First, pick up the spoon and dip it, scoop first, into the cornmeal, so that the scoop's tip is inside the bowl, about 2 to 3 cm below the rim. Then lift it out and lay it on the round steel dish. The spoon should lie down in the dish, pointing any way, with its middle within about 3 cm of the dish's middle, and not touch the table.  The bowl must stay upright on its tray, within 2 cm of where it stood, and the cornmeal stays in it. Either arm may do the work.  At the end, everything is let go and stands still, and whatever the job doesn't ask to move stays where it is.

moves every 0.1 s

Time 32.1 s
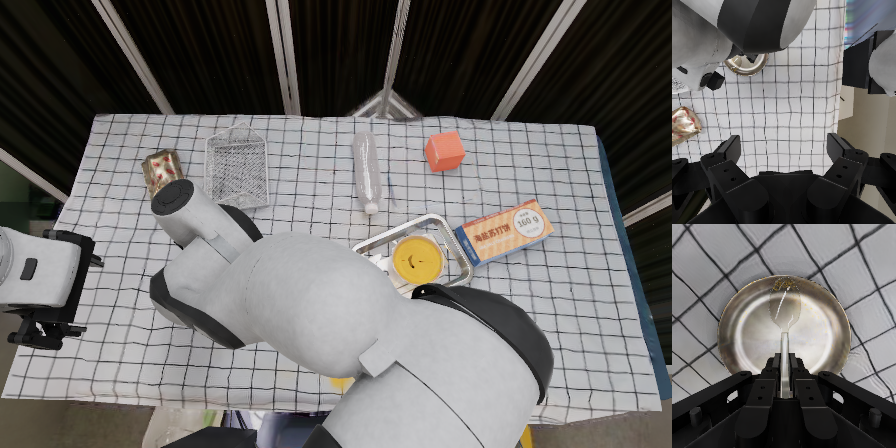C568 R452705301511599488563502578008e520576245 L414635277499600503494503400085e432556157

R496505502504500500526 L500501502
R495505502504501501526 L500501502
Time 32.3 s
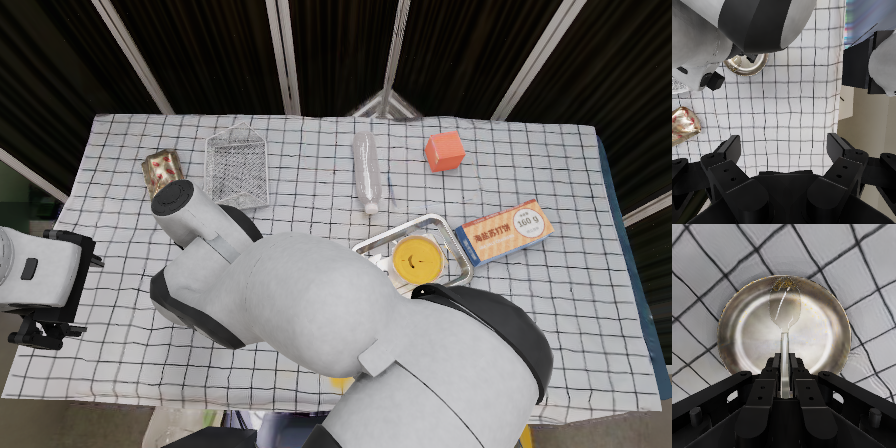C568 R452706301511599488563502578014e520576245 L414635277499600503494503400085e432556157

R495504502504501501526 L500500502
R496502502504501500515 L500500502
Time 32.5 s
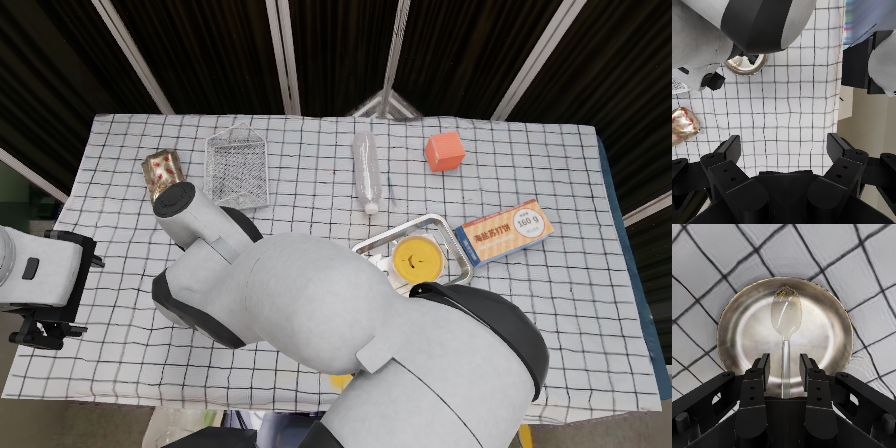C568 R452707301511599488563503578032e519576245 L414635277499600502494502400085e432556158

R497498502504501500500 L500499502
R497496503504500500500 L500498502
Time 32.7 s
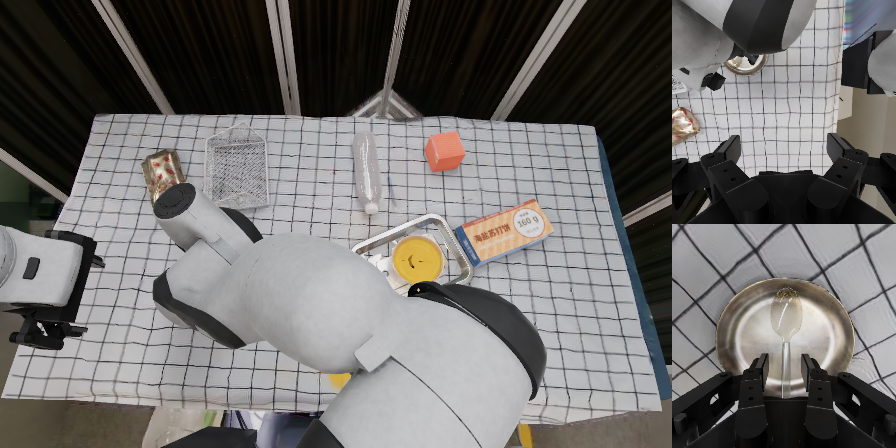C568 R452708301511599488563502578034e519577245 L414636277499600502494502400085e432556158

R497495502503500500500 L500498502
R499496501 L500498502
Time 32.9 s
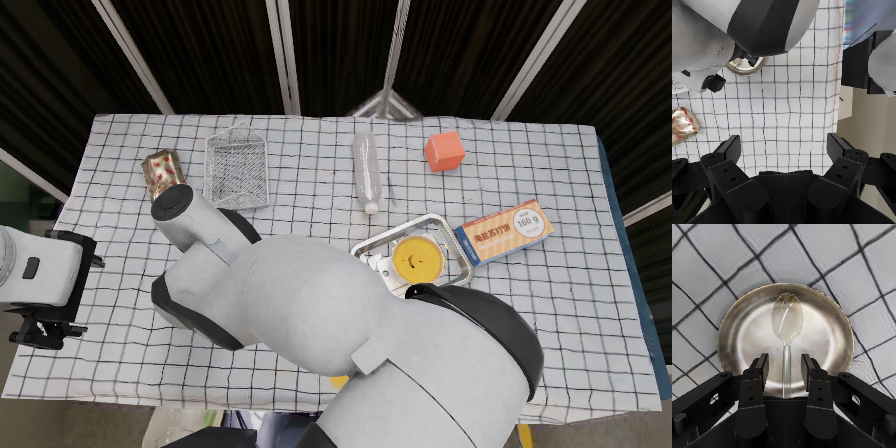C568 R451707302511599490563501578034e518577245 L414635278499600502494502400085e432556158

R501496500 L500498502
R502496500
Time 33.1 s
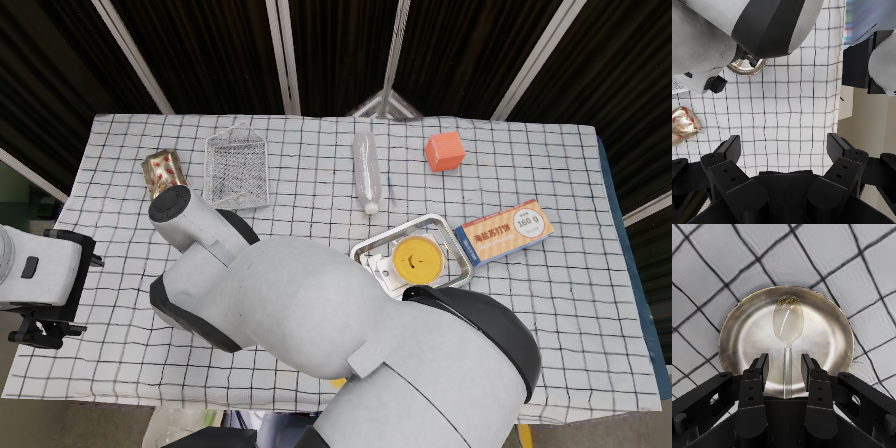C568 R450707302511599491563500578034e518577245 L413635278499600503495503400085e432556158

R503496500
R503496499
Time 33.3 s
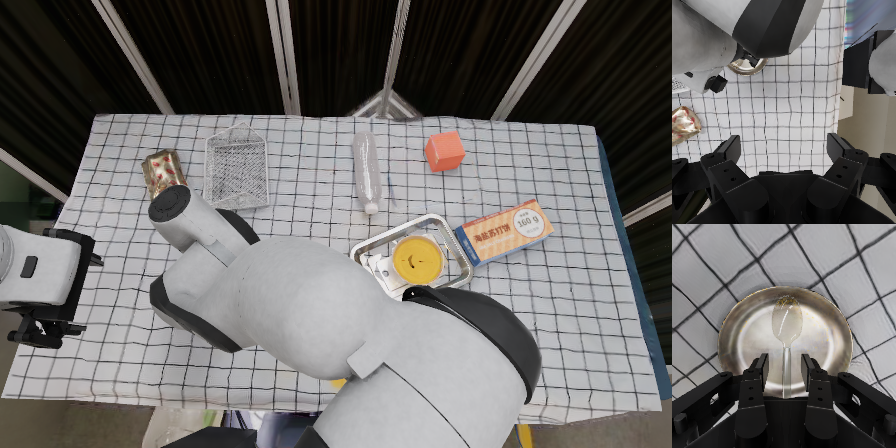C568 R450707302511599491563500578034e518577244 L413635278499600503495503400085e432556158

R503490499
R503484498
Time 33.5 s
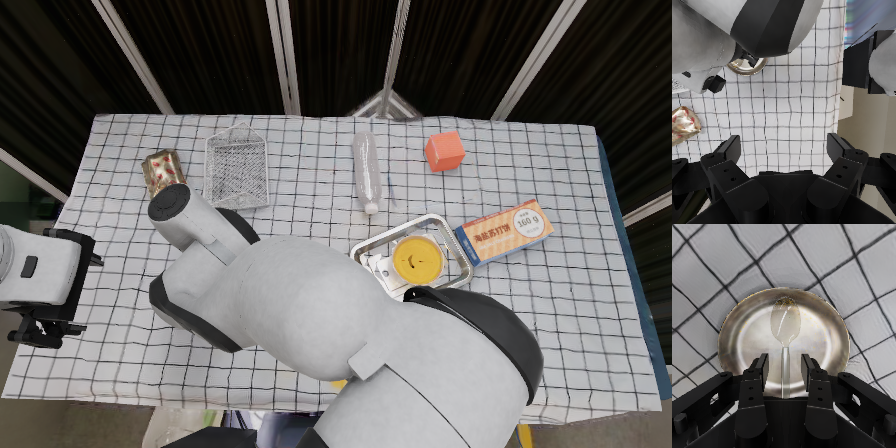C568 R450707303511599491563500578034e518576244 L413635278499600503495503400085e432556158

R504465496500500500506
R506449494499500499506
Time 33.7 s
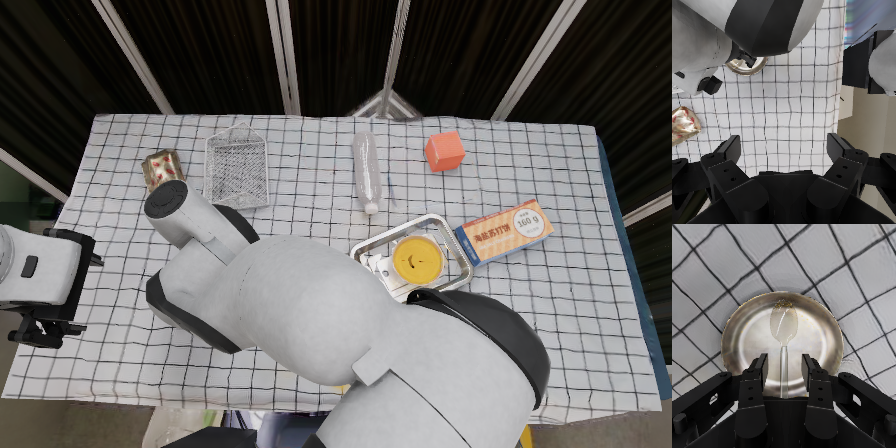C568 R450702304510599493563499578037e519574243 L413635278499600503495503400085e432556158

R510433489498500499521
R512424484498500499515
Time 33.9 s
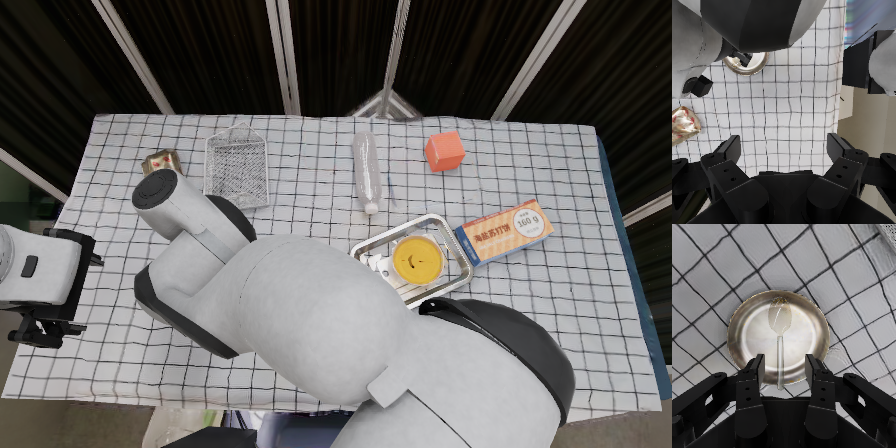C568 R450696305511599494563498578041e520572241 L413635278499600503495503400085e432556158

R514431479497500500540
R515442476496500501532
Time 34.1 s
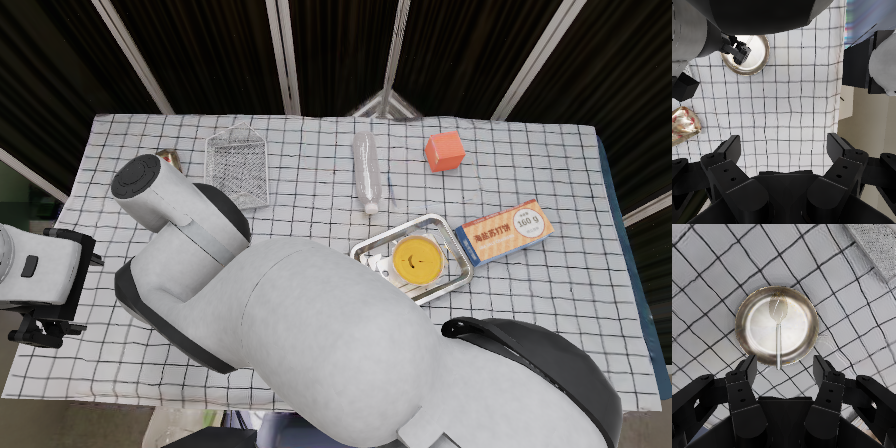C568 R451681304512599496563496578063e524565235 L413635278499600503494503400085e432556158

R514467478495500501528
R511487481494500501516
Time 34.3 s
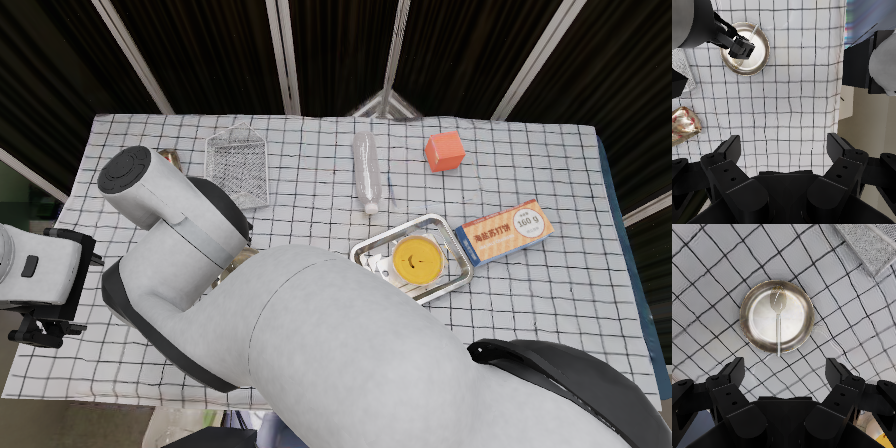C568 R453674303512599497563495578083e527562232 L414635278499600503494503400085e432556158

R507501484493500501500
R504507486493500501500
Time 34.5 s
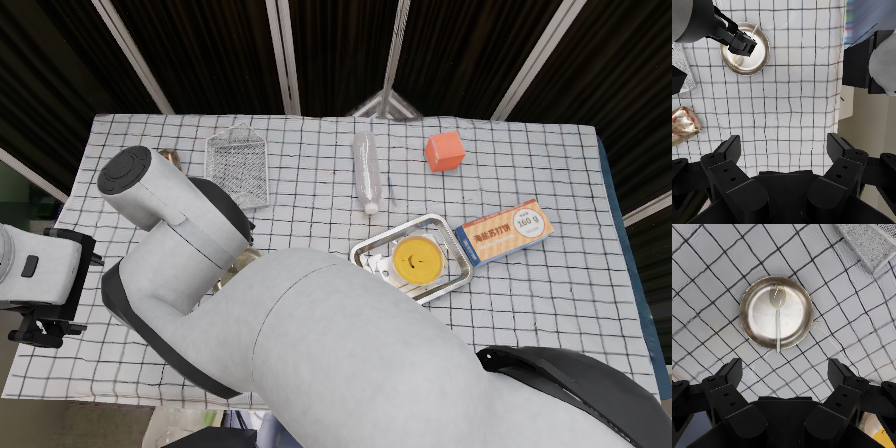C568 R454674302512599497563495578085e527561231 L414635278499600503494503400085e432556158

R502506487493500502500
R501505488494500502500
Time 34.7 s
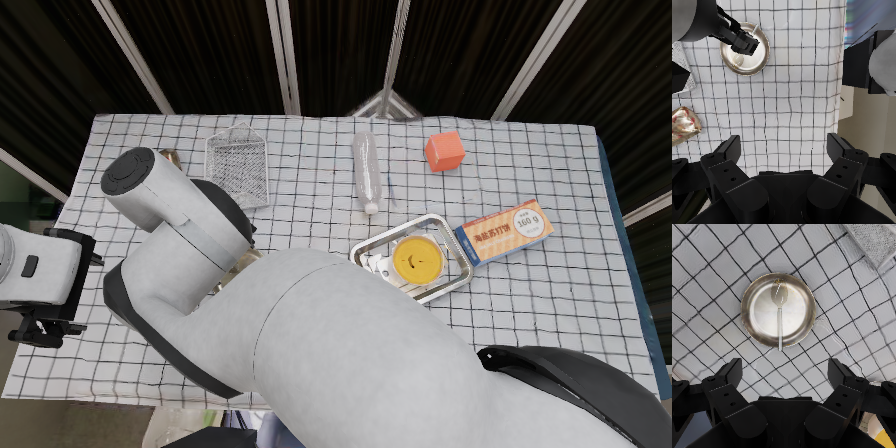C568 R454675301512599495563496577085e527561231 L414635278499600503494503400085e432556158

R501503491495499502500
R501501495497499501500
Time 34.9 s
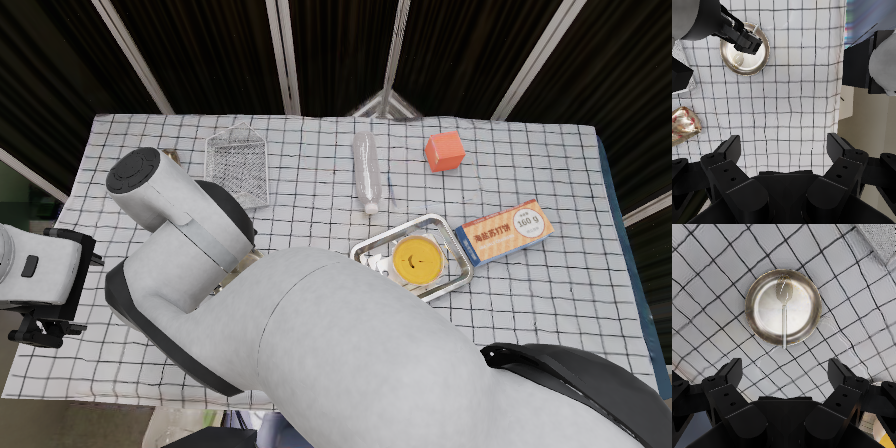C568 R454675299511599492563499577085e528561232 L414635278499600503494503400085e432556158

R500500498
hold
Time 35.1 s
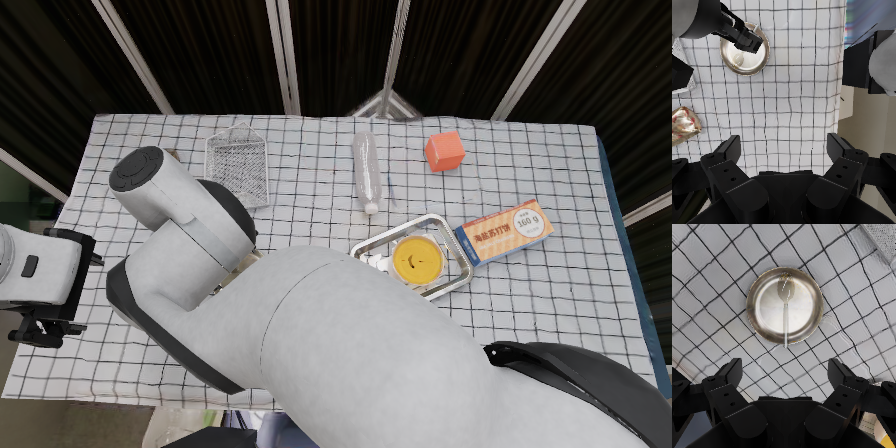C568 R455675299511599491563500578085e528561232 L414635278499600503494503400085e432556158

hold
hold
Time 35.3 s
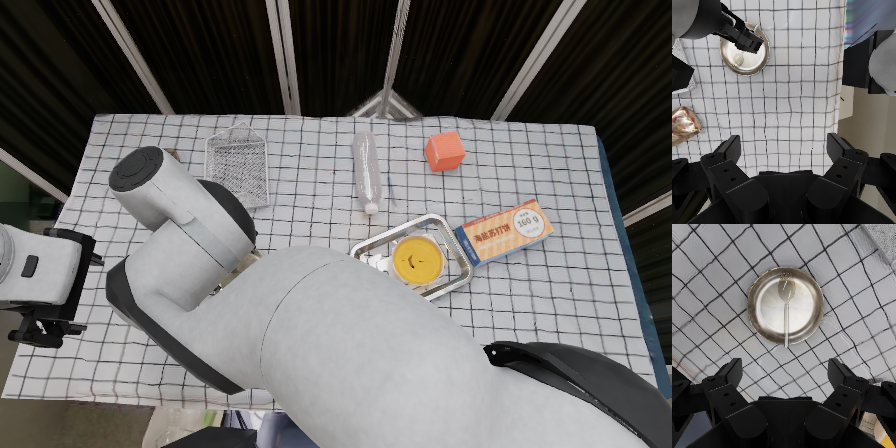C568 R454675299511599491563500578085e528561232 L414635278499600503494503400085e432556158

hold
hold
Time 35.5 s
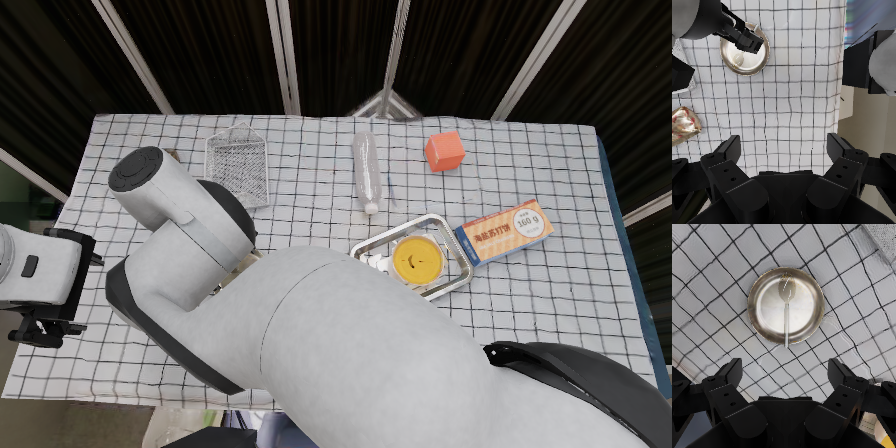C568 R454675299511599491563500578085e528561232 L414635278499600503494503400085e432556158

hold
hold
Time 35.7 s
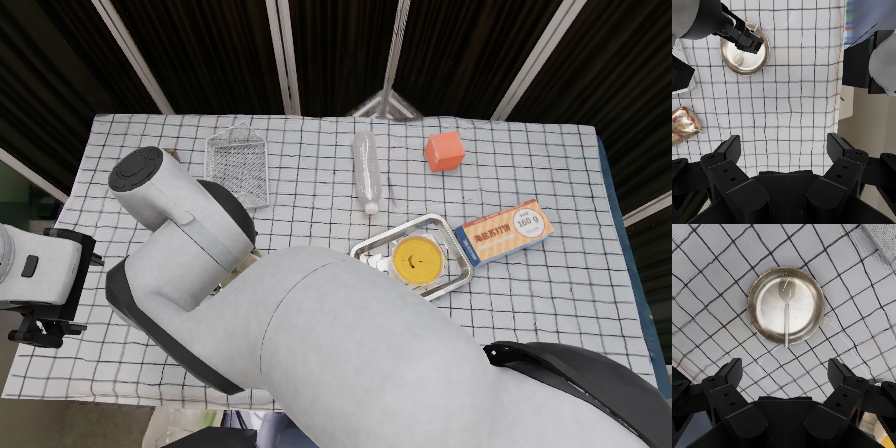C568 R454675299511599491563500578085e528561232 L414635278499600503494503400085e432556158

hold
hold
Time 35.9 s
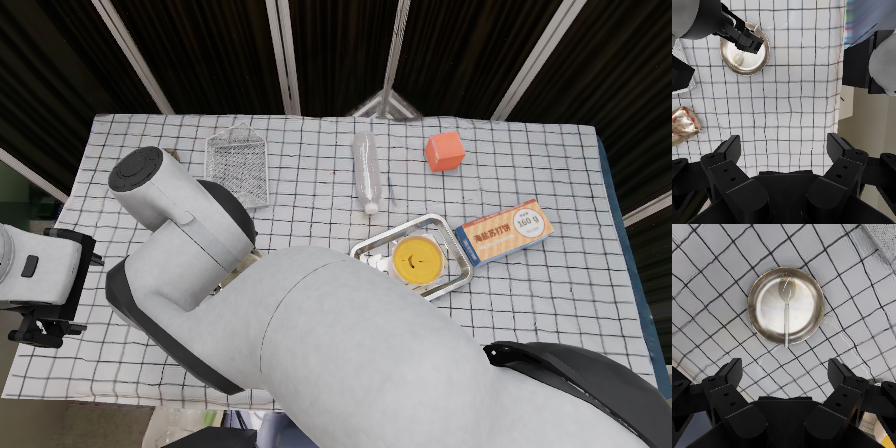C568 R454675299511599491563500578085e528561232 L414635278499600503494503400085e432556158

hold
hold
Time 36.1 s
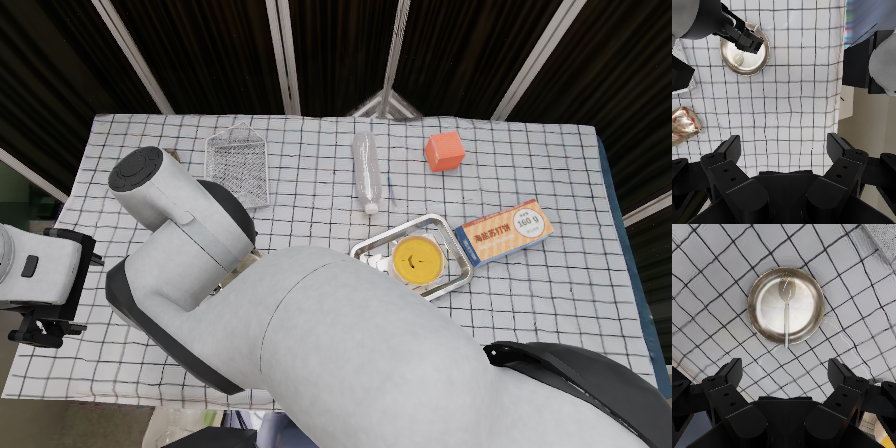C568 R454675299511599491563500578085e528561232 L414635278499600503494503400085e432556158

hold
hold
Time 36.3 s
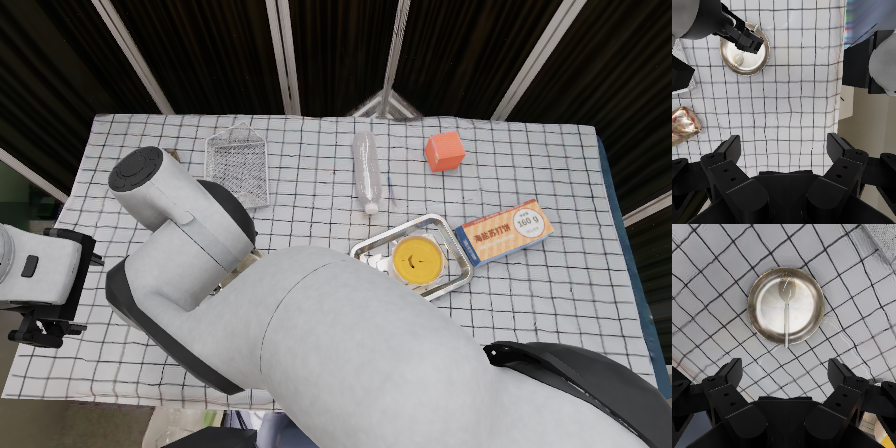C568 R454675299511599491563500578085e528561232 L414635278499600503494503400085e432556158

done
